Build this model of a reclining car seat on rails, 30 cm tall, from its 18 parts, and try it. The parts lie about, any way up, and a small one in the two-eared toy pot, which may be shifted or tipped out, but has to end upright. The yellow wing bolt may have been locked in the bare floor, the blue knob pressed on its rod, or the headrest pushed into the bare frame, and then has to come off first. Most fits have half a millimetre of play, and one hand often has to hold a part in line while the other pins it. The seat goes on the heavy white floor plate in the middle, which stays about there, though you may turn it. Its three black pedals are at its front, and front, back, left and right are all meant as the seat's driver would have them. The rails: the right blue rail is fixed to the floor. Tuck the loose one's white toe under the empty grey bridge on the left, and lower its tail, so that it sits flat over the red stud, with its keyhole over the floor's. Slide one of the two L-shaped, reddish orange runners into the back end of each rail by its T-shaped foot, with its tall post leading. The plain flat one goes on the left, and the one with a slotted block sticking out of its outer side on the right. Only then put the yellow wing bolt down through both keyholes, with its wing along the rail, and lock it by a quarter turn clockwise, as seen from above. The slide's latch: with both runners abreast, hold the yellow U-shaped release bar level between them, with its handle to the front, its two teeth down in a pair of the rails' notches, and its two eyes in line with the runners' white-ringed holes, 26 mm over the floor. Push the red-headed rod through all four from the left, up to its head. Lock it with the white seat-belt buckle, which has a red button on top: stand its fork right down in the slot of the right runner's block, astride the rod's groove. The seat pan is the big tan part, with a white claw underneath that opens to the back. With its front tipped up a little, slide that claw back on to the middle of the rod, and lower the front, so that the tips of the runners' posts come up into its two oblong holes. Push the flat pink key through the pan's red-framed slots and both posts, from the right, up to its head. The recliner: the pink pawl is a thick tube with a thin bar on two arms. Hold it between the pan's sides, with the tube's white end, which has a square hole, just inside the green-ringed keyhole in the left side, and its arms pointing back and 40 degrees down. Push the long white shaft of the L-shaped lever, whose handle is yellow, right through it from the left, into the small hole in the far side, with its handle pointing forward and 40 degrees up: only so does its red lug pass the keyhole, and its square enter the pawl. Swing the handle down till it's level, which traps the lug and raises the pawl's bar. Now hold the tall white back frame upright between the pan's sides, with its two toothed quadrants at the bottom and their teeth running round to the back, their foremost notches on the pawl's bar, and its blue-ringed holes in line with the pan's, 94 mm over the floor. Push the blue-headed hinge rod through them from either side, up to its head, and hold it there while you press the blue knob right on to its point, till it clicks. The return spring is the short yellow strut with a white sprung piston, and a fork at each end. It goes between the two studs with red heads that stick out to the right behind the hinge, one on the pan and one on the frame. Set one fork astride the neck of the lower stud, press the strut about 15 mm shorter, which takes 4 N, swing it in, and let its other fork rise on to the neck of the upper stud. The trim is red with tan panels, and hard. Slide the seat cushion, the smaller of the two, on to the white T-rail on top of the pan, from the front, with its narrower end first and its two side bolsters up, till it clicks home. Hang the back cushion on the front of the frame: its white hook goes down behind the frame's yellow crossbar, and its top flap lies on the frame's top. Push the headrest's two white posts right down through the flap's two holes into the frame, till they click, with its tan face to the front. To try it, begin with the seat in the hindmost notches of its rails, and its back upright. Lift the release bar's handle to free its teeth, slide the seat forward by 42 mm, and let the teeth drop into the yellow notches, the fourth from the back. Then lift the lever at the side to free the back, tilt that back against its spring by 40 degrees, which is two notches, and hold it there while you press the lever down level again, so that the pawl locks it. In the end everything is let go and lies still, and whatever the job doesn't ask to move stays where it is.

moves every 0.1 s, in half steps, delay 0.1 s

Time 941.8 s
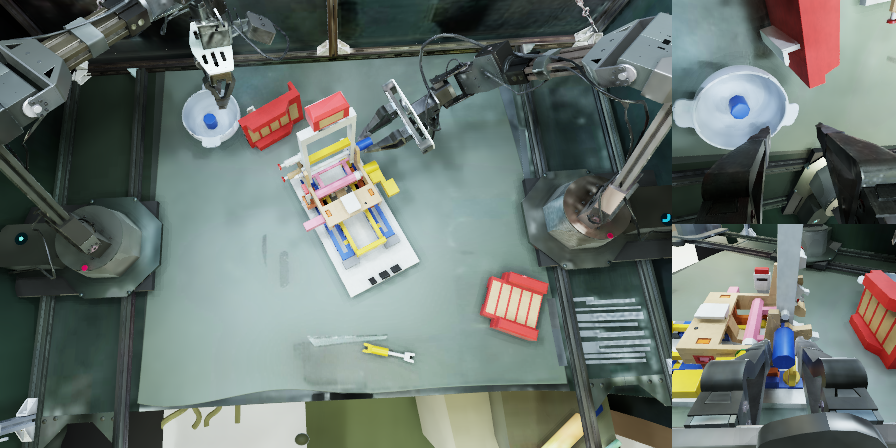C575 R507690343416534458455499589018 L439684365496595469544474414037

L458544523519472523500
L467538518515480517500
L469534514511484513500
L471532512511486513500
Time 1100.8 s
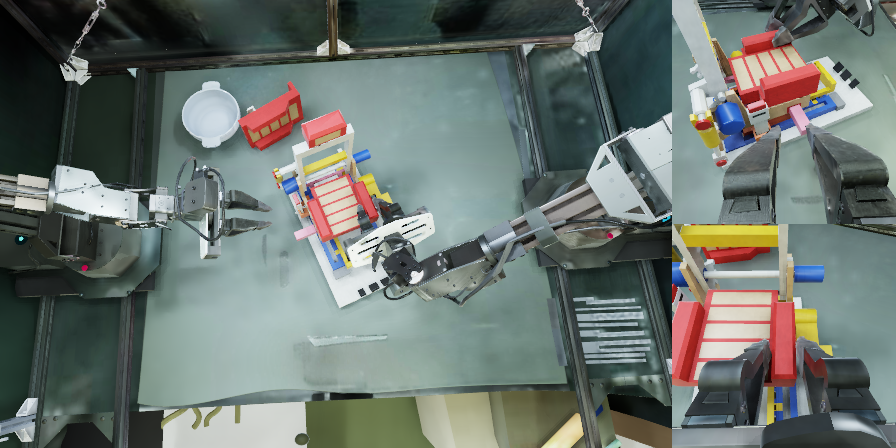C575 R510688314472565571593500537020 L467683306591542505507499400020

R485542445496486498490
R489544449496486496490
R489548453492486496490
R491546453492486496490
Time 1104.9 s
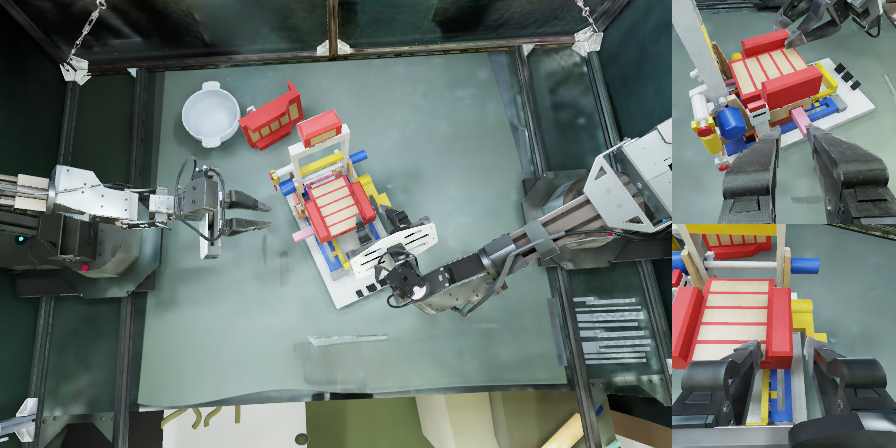C575 R511688309473564572592497538035 L467682306591542505507499400020

R499468450492496503500
R495472454494498504500
R487474457496498506500
R486478471498498506500
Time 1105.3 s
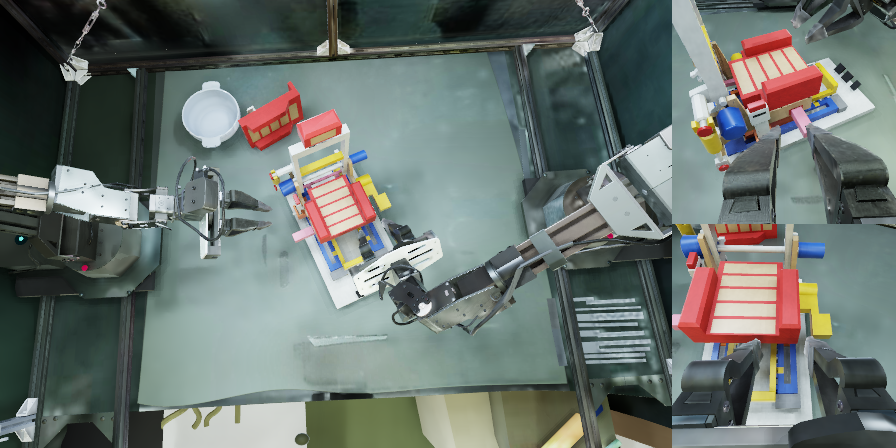C575 R512686301472567569592498539035 L467682306591542505507499400020

R481486479
R477488485
R475490484
R477492487
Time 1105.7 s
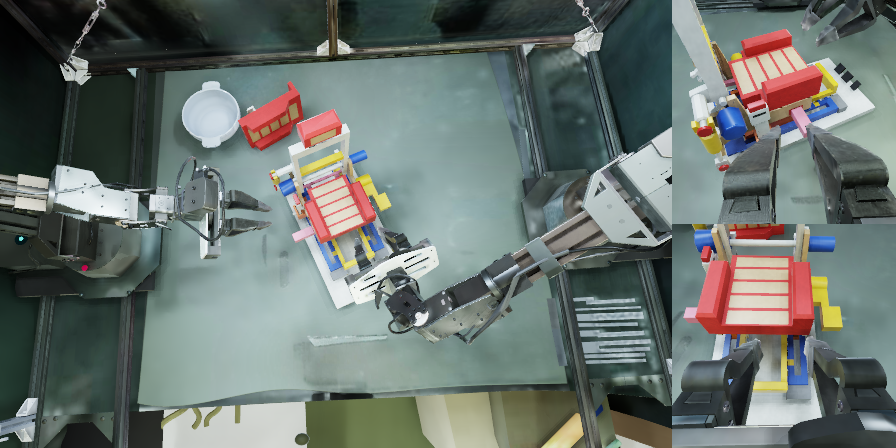C575 R509688299472567569592498539035 L467682306591542505507499400020

R481486489
R481486491
R481486489
R479488491
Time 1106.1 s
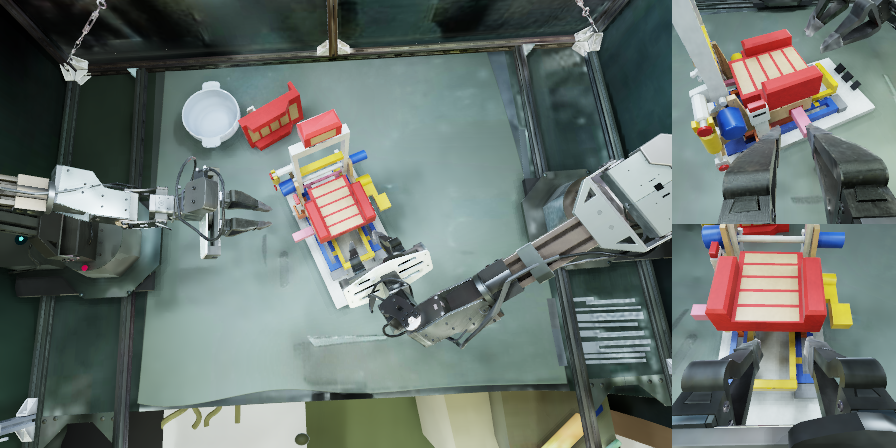C575 R507689297472567569592498540035 L467682306591542505507499400020

R483486491
R486482493
R490482495
R492480496
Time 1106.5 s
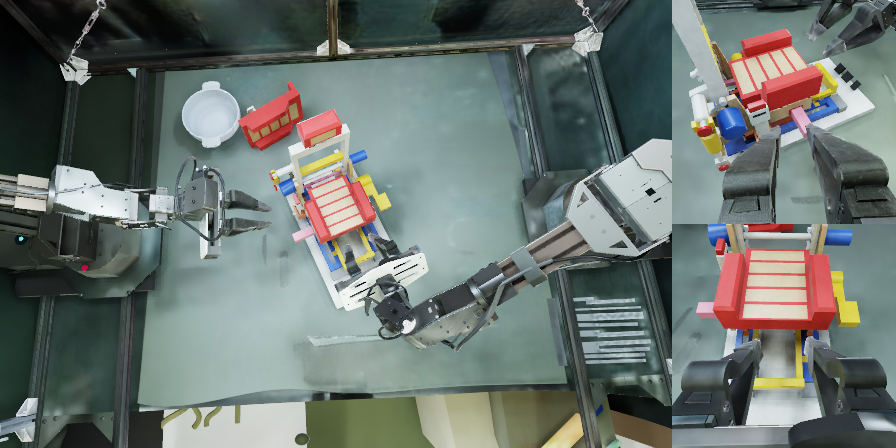C575 R506689297472567569592498540035 L467682306591542505507499400020

R492480496
R492480496
R492480496
R492482496
R492482496
R494486498
R496488498
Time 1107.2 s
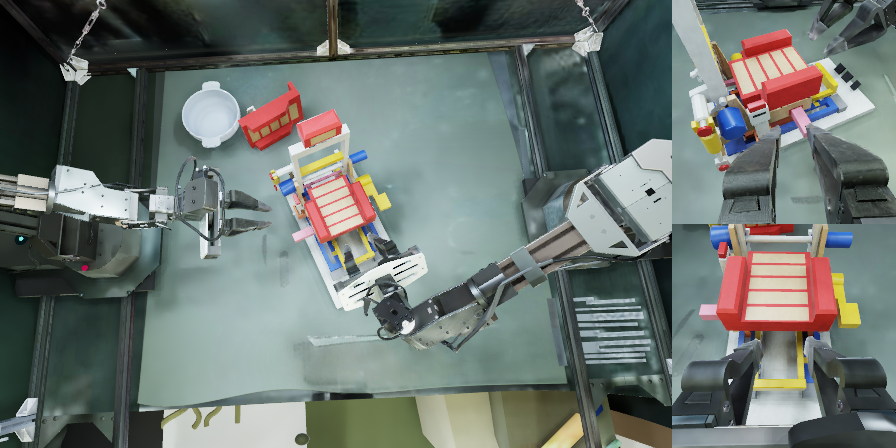C575 R506688297471567569592499539035 L467682306591542505507499400020

R496488498
R498490498
R496488498
R496490498
R496490498
R498490498
R498490498
R498492498
R498492500
R498492500
R498492500
R498492498
R498492500
R498492500
R498494498
R498494498
R498492500
R500494500
R498498500498500500472
R496504502498500500472
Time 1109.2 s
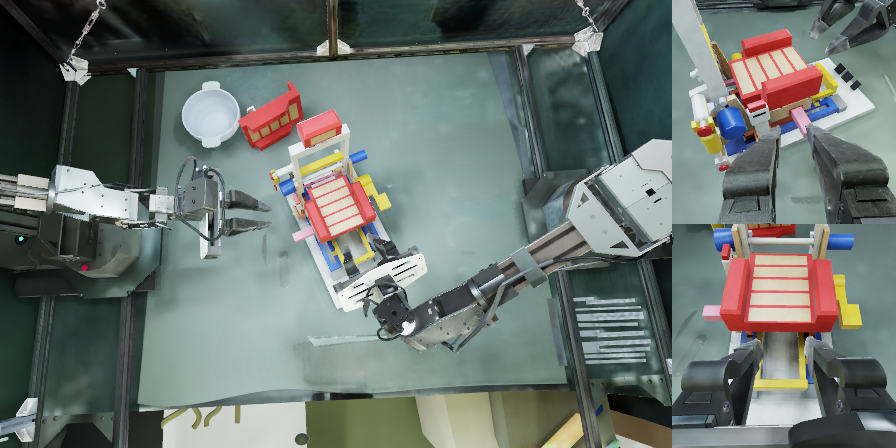C575 R505688296471566569592499540023 L467682306591542505507499400020

R494512506498502502485
R491520509
R493518510
R493522514
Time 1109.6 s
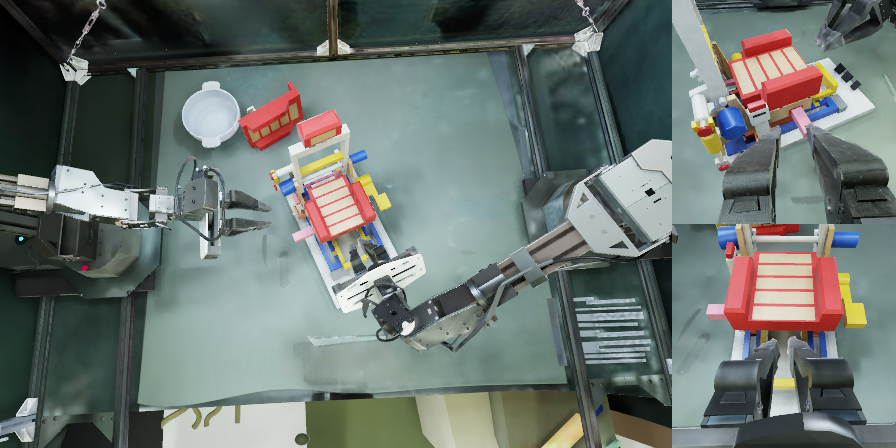C575 R504688296469567568591500541005 L467682306591542505507499400020

R495526514
R495526516
R497526516
R497526516
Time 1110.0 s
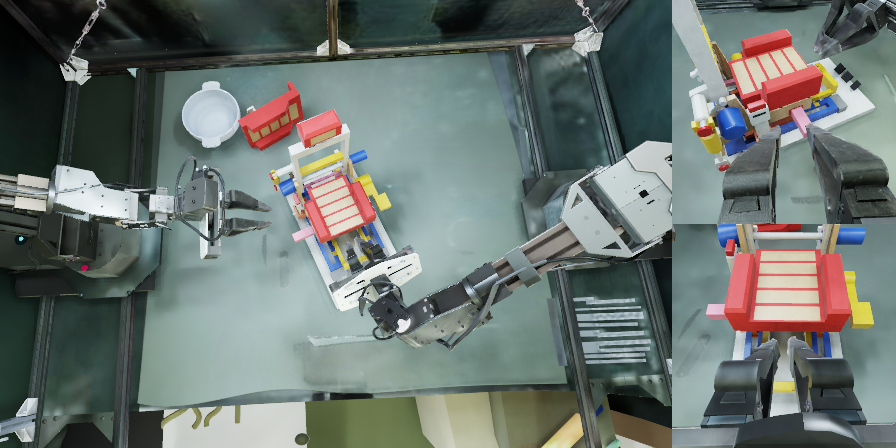C575 R503690297469567567591501541005 L467682306591542505507499400020

R499526516
R501524516
R503522514
R505518514
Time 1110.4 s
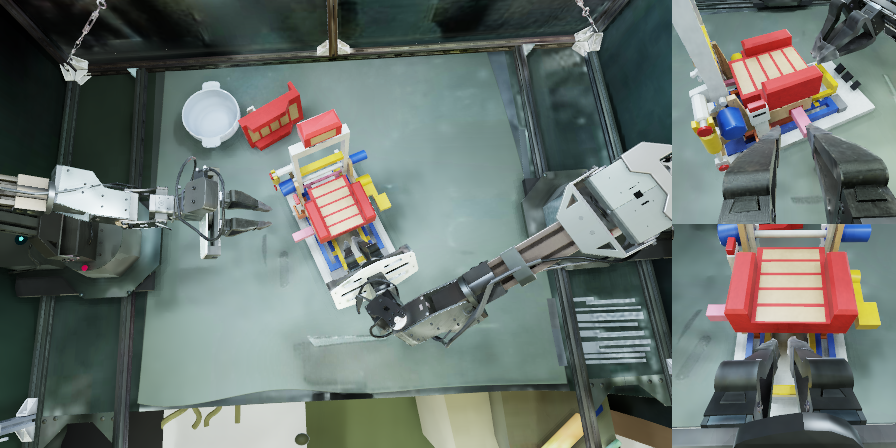C575 R502692297469567567591502541005 L467682306591542505507499400020

R505516514
R505516512
R507518512
R507516512
R505516510
R505516512
R505516512
R505516510
R505516510
R505512508
R504508504
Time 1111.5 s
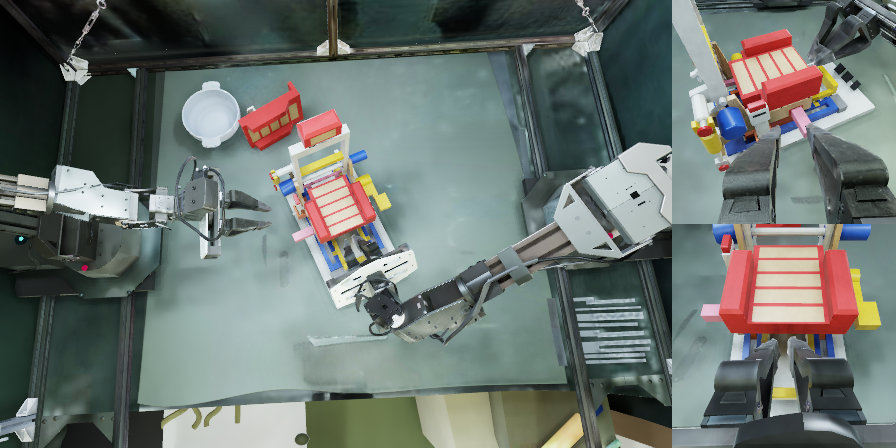C575 R502693299470567568592500540005 L467682306591542505507499400020

R504506502
hold
hold
hold
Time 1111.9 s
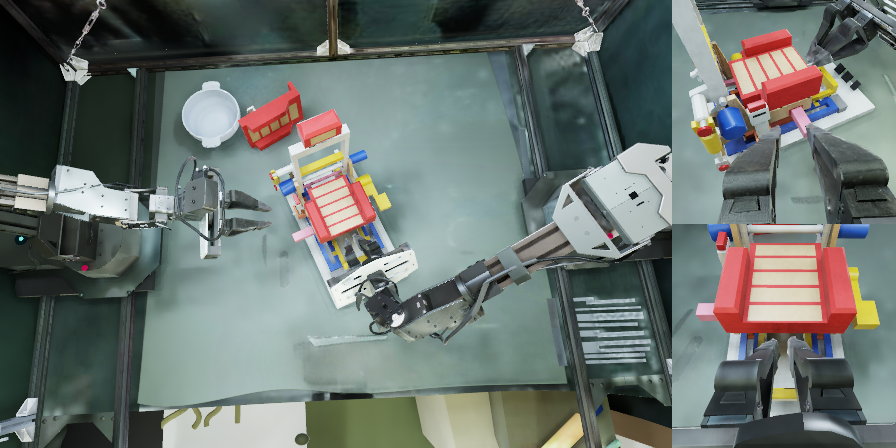C575 R503694299470567568592500540005 L467682306591542505507499400020

hold
R498500504
R498498508
R495500510
R495500512
R495498512
R497498512
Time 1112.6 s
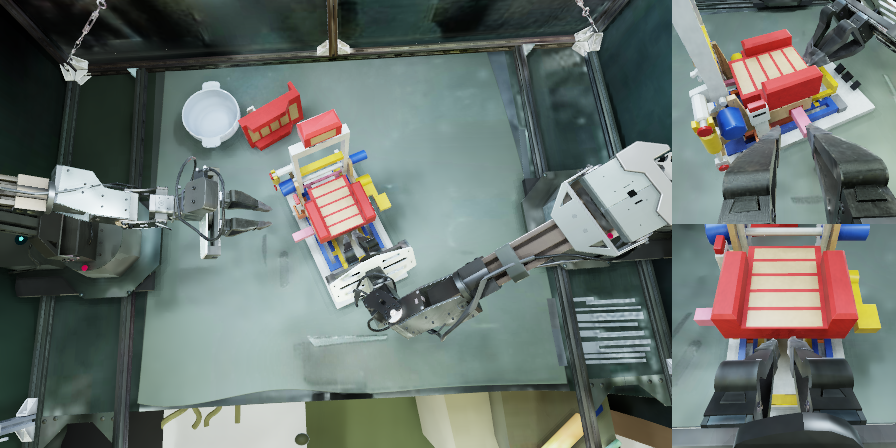C575 R502694301471567568592501539005 L467682306591542505507499400020

R495498512
R495496510
R495496514
R495494516
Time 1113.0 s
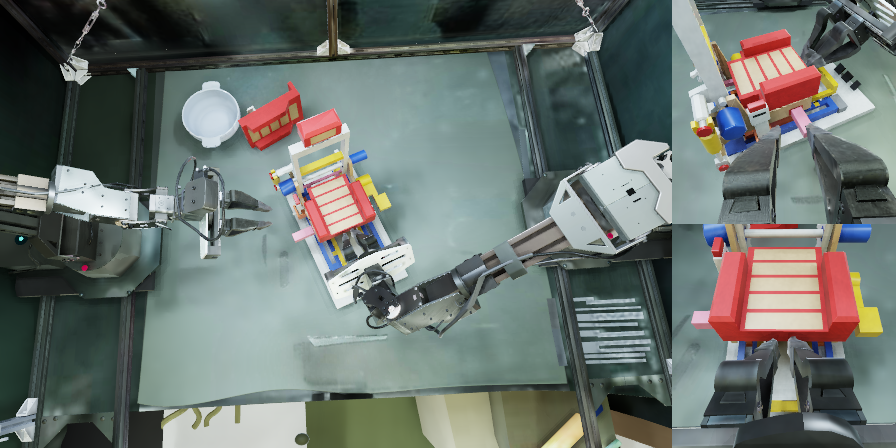C575 R501694302471567568592501539005 L467682306591542505507499400020

R495494512
R497496510
R497492510
R498492508
R498494508
R497492510
R498494508
R498494508
R497494510
R498492508
R498494508
R498494508
R497494510
R498494508
R498494508
R498494508
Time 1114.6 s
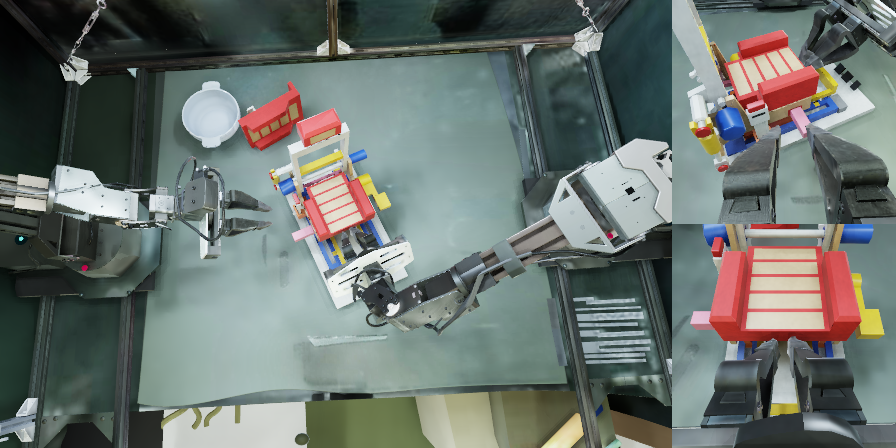C575 R501695303471567568592500540005 L467682306591542505507499400020

R500494504
R498494504
R498494508
R497494510
R497490512
R497490514
R497492518
R495488520
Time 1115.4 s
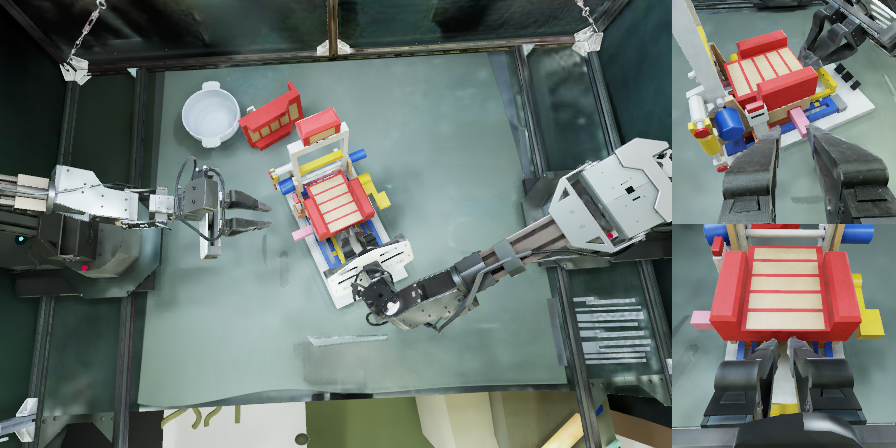C575 R501695303470567568591500541005 L467682306591542505507499400020

R495488522
R495490524
R494488526
R492486528
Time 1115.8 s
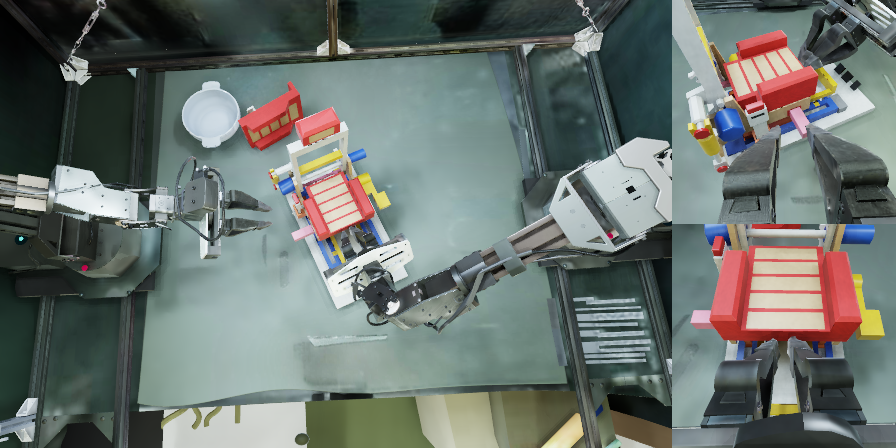C575 R501695303470567568591499541005 L467682306591542505507499400020

R494488528
R494488528
R494490526
R494488526
R494488526
R494488526
R494488526
R494488526
R494488526
R494490526
R494488526
R494488526
R494488526
R494490526
R494488526
R494490526
R494488526
R494490526
R494488526
R497490518 L491496511500496500500
R499488510 L482490525500492496500
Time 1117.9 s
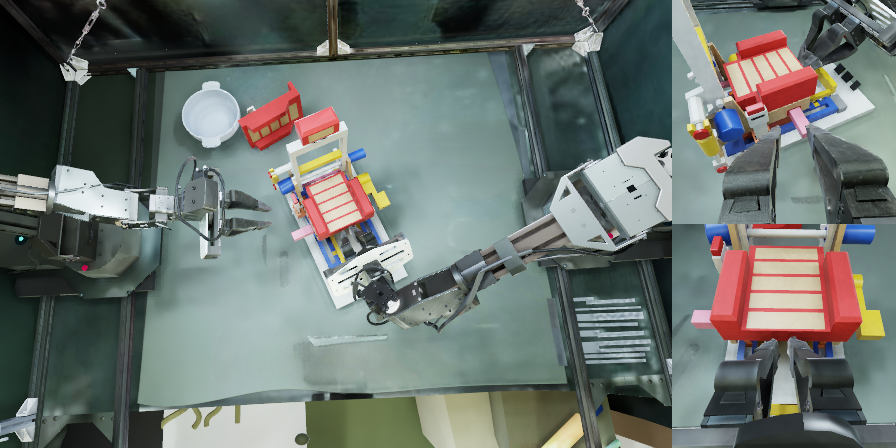C575 R501695303470568567591499541005 L467682306591542506507499400020

R504488498 L463486546500484494500
R511484485 L450488559500478494500
R511484479 L453490553500478494500
R514476475 L456496557500476498500
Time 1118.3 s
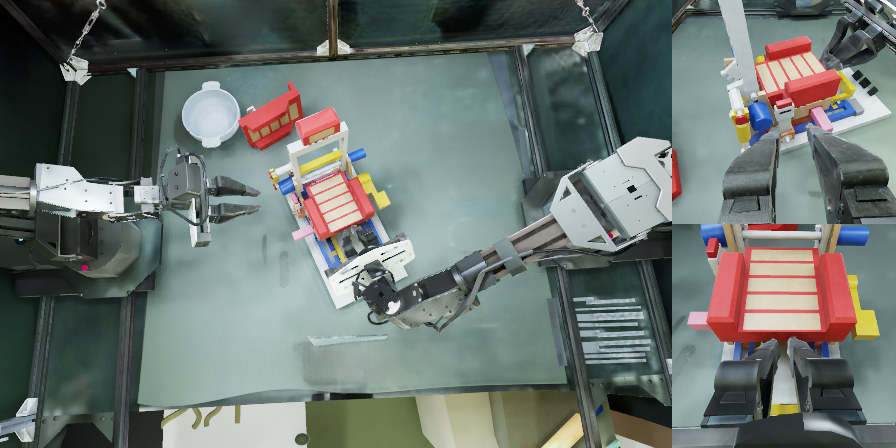C575 R502694303472567569592498539005 L461679315592537516518498402020

R514464469 L460500566500474500500
R514460465 L464504566500474502500
R516456473496500504500 L466506568500474502500
R515452479494502506500 L466508570498472504500
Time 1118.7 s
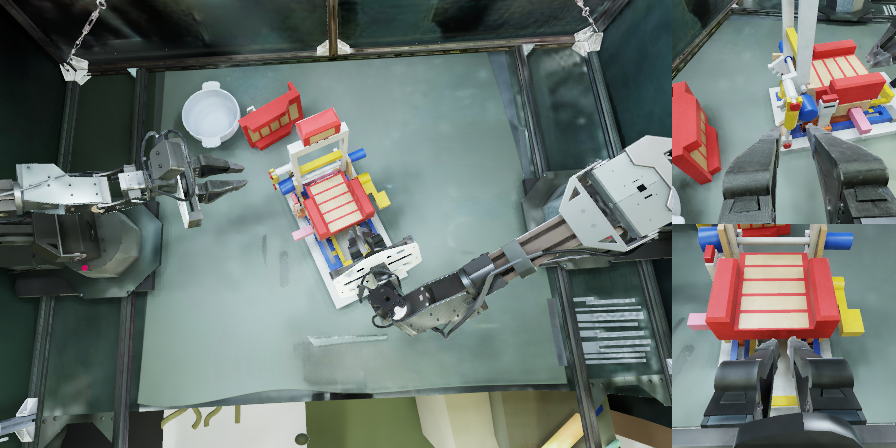C575 R505690301473567569593498538005 L455677326588536530533498405020

R515454483494502506500 L468508568498474506500
R514452493486510507500 L468508568496472508500
R518452503480516507500 L469504574495472510500
R512462503484514507500 L483498553498480506500
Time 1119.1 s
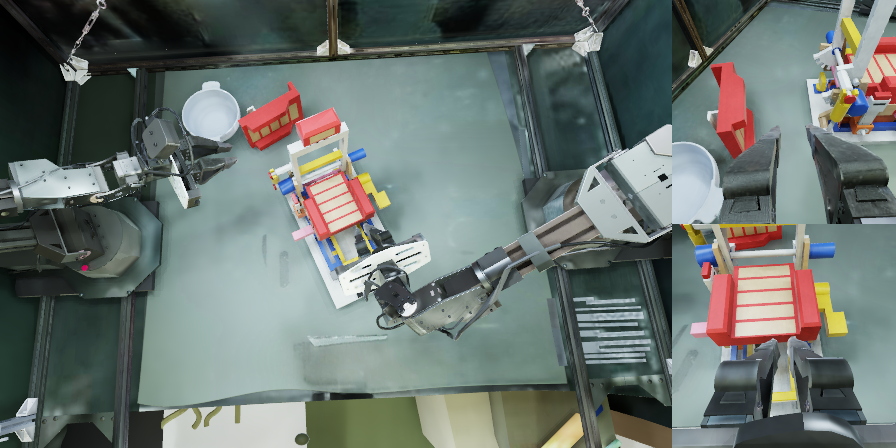C575 R508684302475570567595503532005 L449679338580541544549498413020

R511456511479518509500 L494502540493486514500
R513452511475524510500 L502504532487492521500
R515442515469528514500 L504508530482492531500
R517440517467530516500 L504508526478494533500
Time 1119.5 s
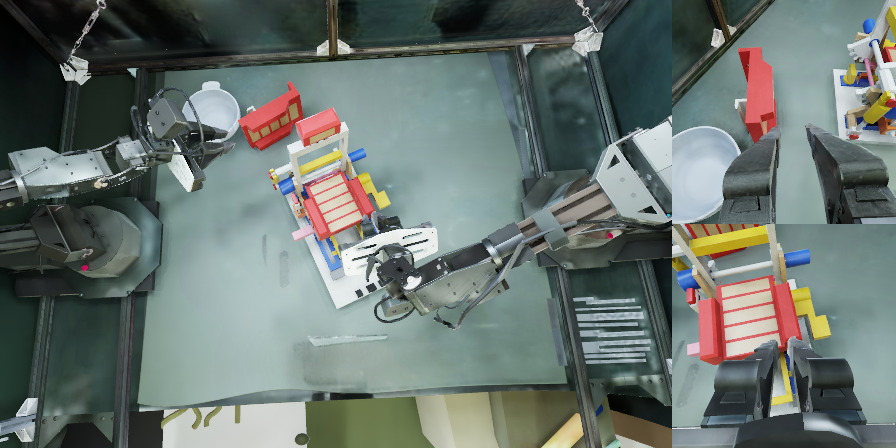C575 R511678307482577561598509518005 L447681344571553546555498417020

R519438515465530516540 L503504520478496533536
R519438511465530516540 L499500516476494533536
R519434509465528516530 L505494520476496533522
R522434505465528518511 L510488525478496533505
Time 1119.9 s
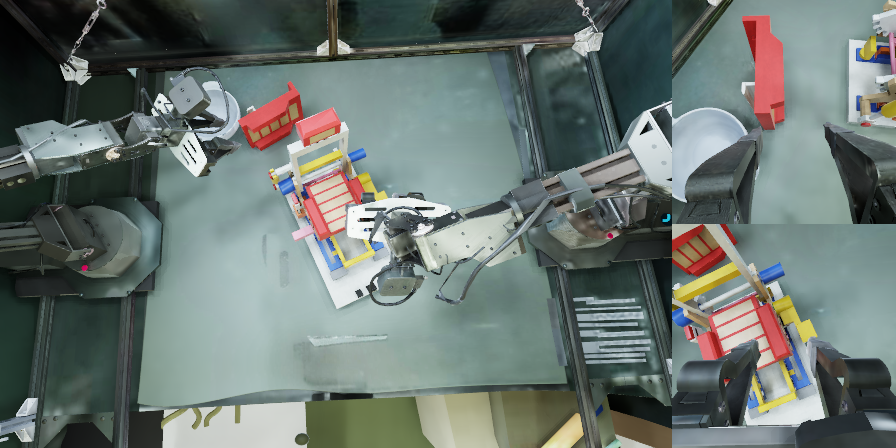C575 R516669312486586548598517497046 L447683347556574538558499418055

R524432503465528518500 L524484536478498535500
R522430501465526518500 L535480544478500535500
R524428500463526520500 L543482549478500533500
R524428500463524520500 L543484551478500533500
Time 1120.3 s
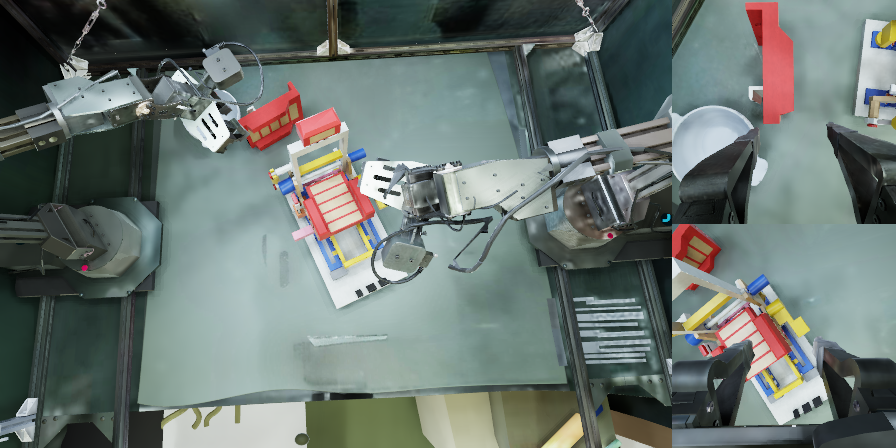C575 R521658315485593533594523476049 L452681353537589527559500419055

R526422496463522522500 L547488553480502533500
R527418492463522522500 L551488553480504531500
R527420490465520522500 L555492558482504527500
R527426488469516520500 L556496560485504523500
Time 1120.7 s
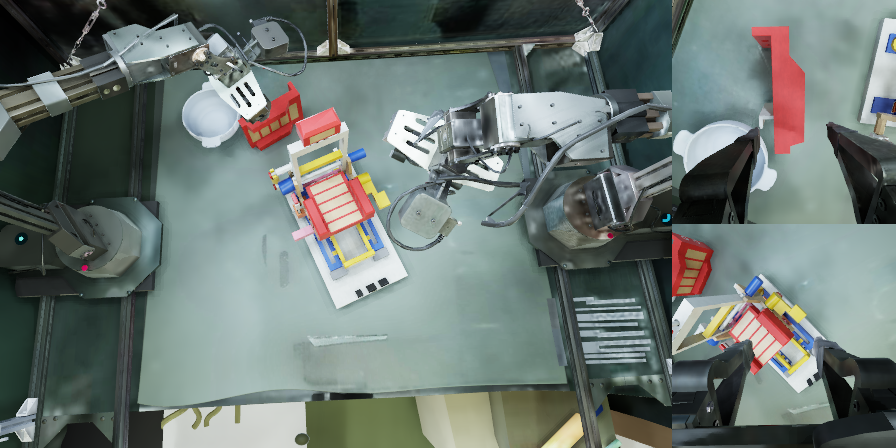C575 R527646317478596517587527458049 L461682362518597513558500418055

R521438485473512516500 L549496551487502517500
R523436483473512518500 L547502549487502515500
R525428482471512520500 L551508551487504515500
R521436483475510518500 L541506543489504513500
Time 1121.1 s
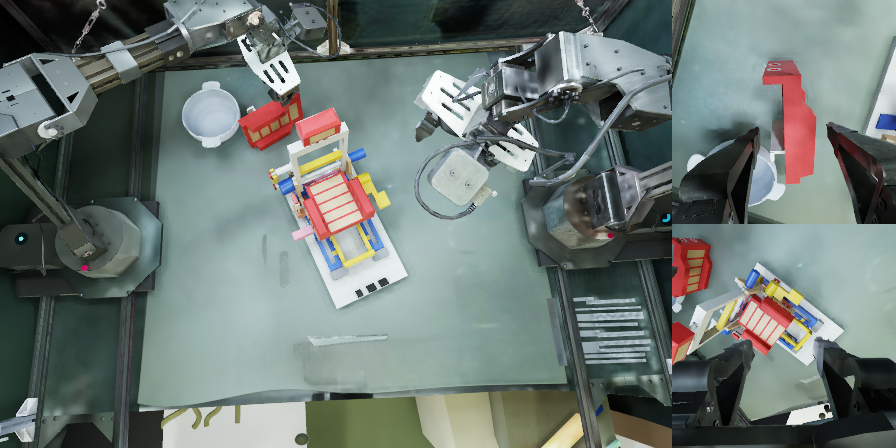C575 R533636317470595505580528447049 L470686371505600503556500417055

R523434481475508518500 L528500530493502510500
R528430476473506520500 L521494523496502506500
R527432478475506518500 L517490519
R530430476475506520500 L509484513
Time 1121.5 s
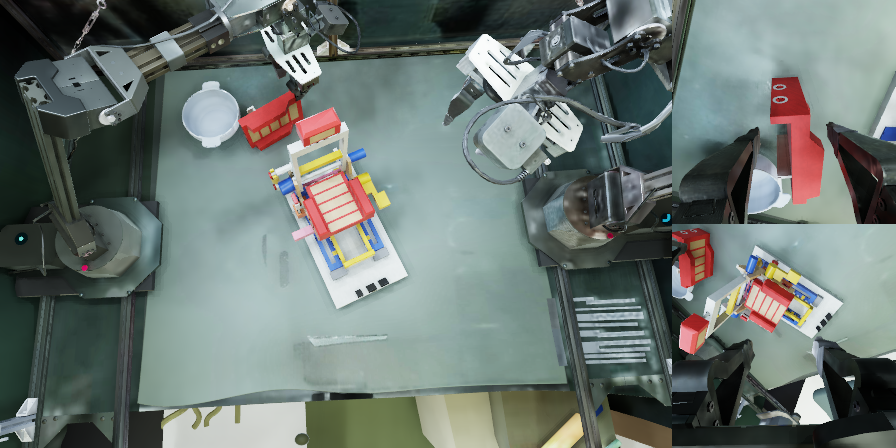C575 R539625316460591494574528439049 L474690375499600498555499417055

R532428474475506520500 L505478510
R532432474477504521500 L502476506
R505446476477504519500 L502476504
R479458481473504516500 L500478504
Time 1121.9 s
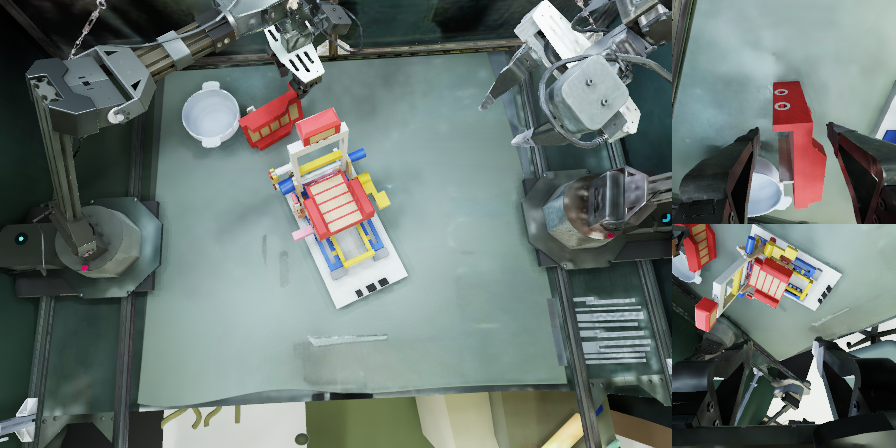C575 R545615313449585486568529432049 L474690376498600498555499417055

R446484491475506510500 L502478504
R424504501478506505500 L502476504
R414516503480506503500 L502476504
R413522509480506501500 L502476504
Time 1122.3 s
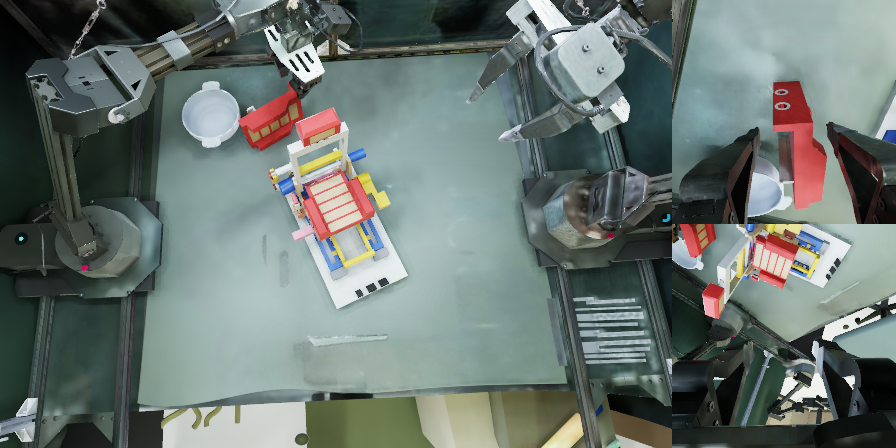C575 R536614314445581479563524426049 L474690376498600498555499417055

R413524509480508501500 L502476504
R413526511480508501500 L502476504
R415528513480508503500 L502476504
R415530515480508503500 L502476504
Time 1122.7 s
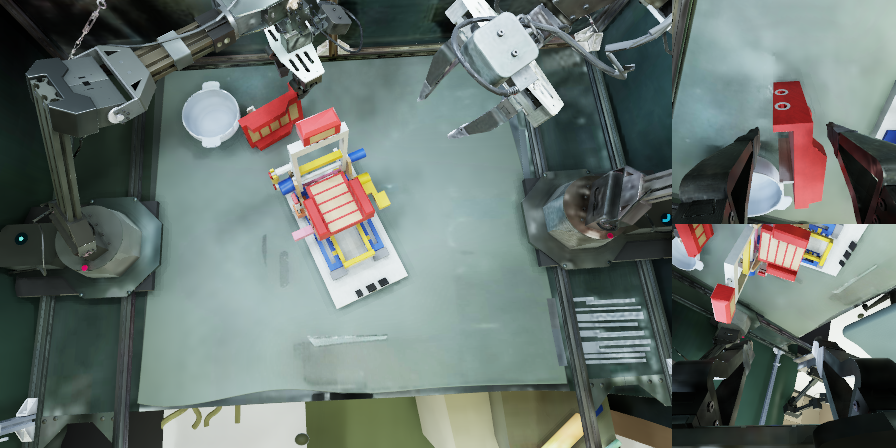C575 R523620318444579475559517421049 L474690376498600498555499417055

R419530517480510503500 L502478504
R421532517482510501500 L502478504
R423532519482512503500 L502478502
R423534519480512503500 L502478504
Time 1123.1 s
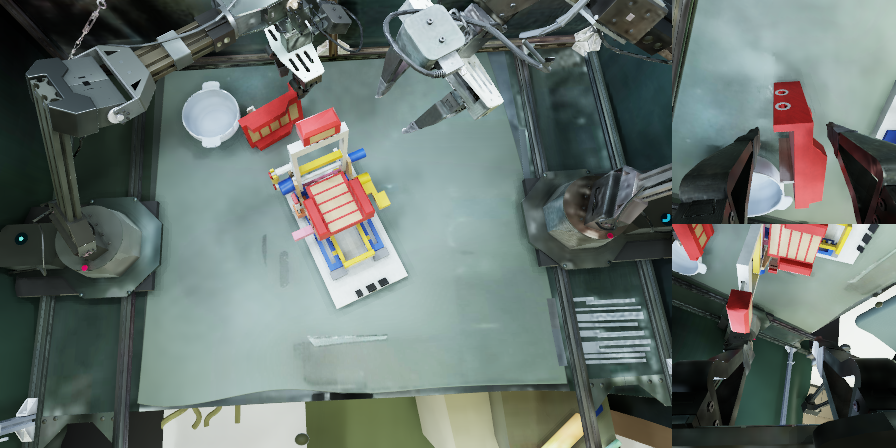C575 R511627323443577473553510416049 L474690376499600498555499417055

R431530520482512503500 L502478504
R439526518484510503500 L502478504
R449520511486508503500 L500480504
R456514505488506503500 L500480504
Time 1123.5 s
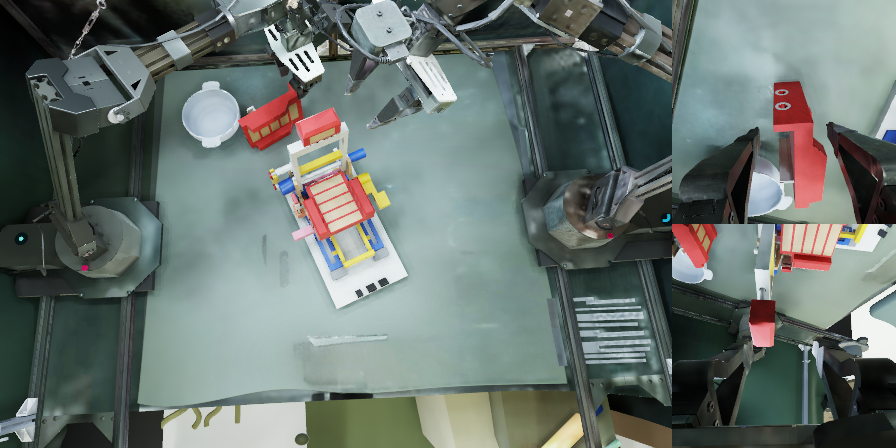C575 R502634329441575471547503412049 L474690376499600498555499417055

R462508500488504503500 L500480504
R470504498490502503500 L502480502
R474500494492502503500 L502480502
R474498496492504505500 L500480502
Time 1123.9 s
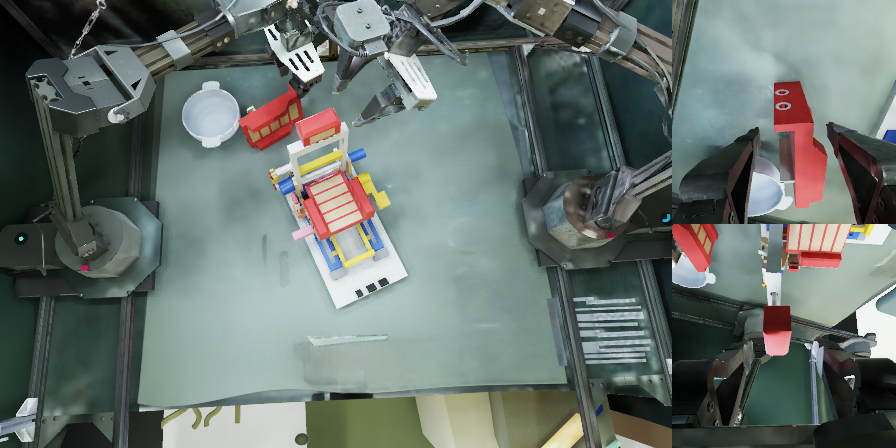C575 R499637331440575471545500411049 L474690376499600498555499417055

R474500494492502505500 L502480502
R476502495492502503500 L500480504
R476502497492502503500 L502480502
R478500495494502504500 L502480502
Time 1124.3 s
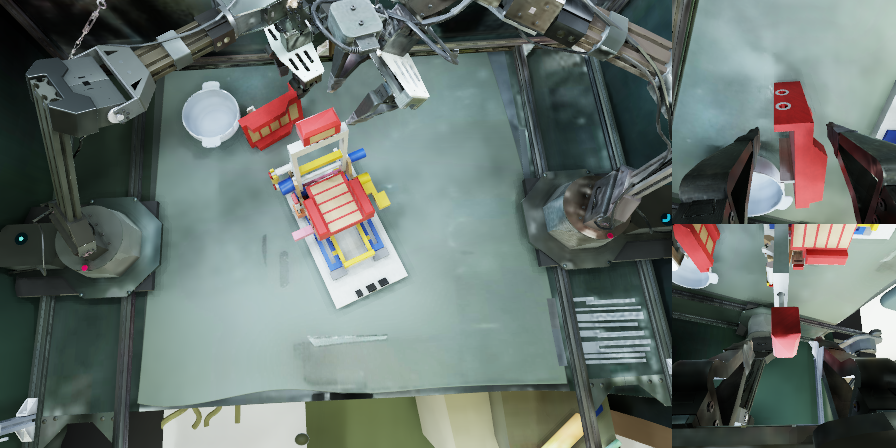C575 R497638332439574470543499410049 L474690376499600498555499417055

R481496491494500504500 L502480502
R485490487494500504500 L502480502
R485492487494500504500 L502480502
R487490487 L502480502
